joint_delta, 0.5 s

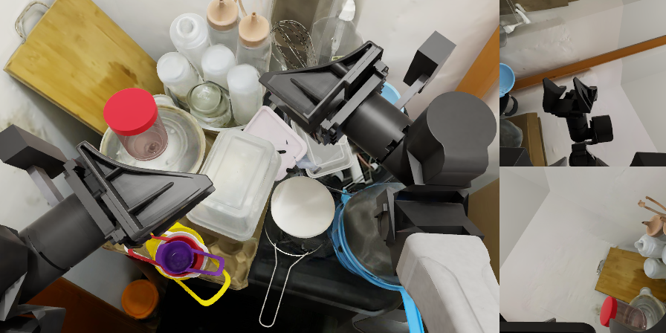R joints 13 100 73 37 -48 73, 422 56 388, 48 87 13, 43 -10 -90, 61. L joints 9 47 34 26 45 -82, 273 92 396, 79 -58 17, -30 -14 94, 34. Camera 125 -6 729, 48 15 -86, 28 -96 -1

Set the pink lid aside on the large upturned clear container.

R496571688048713008513 L500500500500500500499
